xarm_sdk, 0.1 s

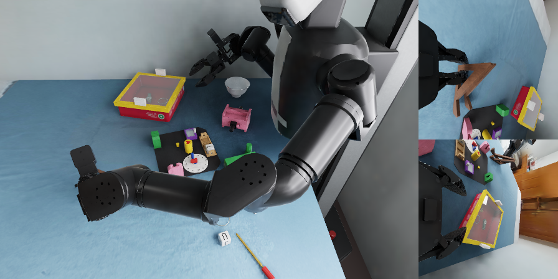R 384 -328 114, 80 23 -56, 30 -95 3, 92. L 627 234 50, 27 -58 -77, -89 -45 2, 19. Camera 315 703 724, -1 -73 -68, -100 1 0
right.set_servo_cartesian([384.4, -327.8, 113.9, 177.1, -56.1, 19.7])
right.set_gripper_position(850)
left.set_servo_cartesian([627.5, 233.5, 50.1, 178.3, -39.5, -61.9])
left.set_gripper_position(176)

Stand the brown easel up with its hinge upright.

left.set_servo_cartesian([635.0, 232.3, 50.6, 179.0, -42.7, -60.2])
left.set_gripper_position(0)
